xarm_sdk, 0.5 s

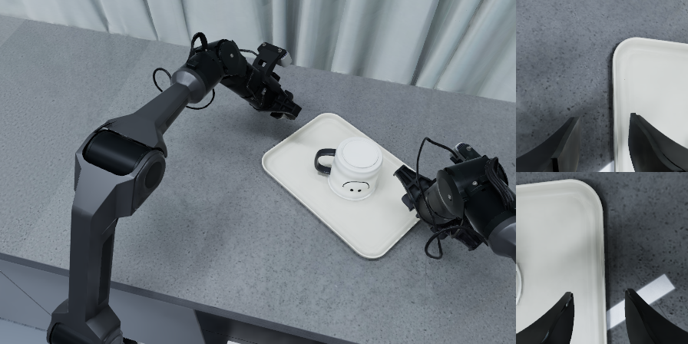R 334 -176 72, 37 -1 -93, -54 -82 -21, 34. L 510 108 69, 39 -48 -78, -51 -82 25, 34. Camera -114 -4 720, 57 16 -81, 27 -96 0
right.set_servo_cartesian([333.9, -176.2, 72.0, -167.2, -17.9, -37.5])
right.set_gripper_position(291)
left.set_servo_cartesian([510.1, 108.3, 68.7, 162.3, -34.6, -21.5])
left.set_gripper_position(291)

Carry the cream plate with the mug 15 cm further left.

right.set_servo_cartesian([340.5, -168.1, 20.1, -166.6, -18.0, -38.0])
left.set_servo_cartesian([504.4, 77.0, 21.1, 162.4, -34.6, -22.0])
left.set_gripper_position(286)
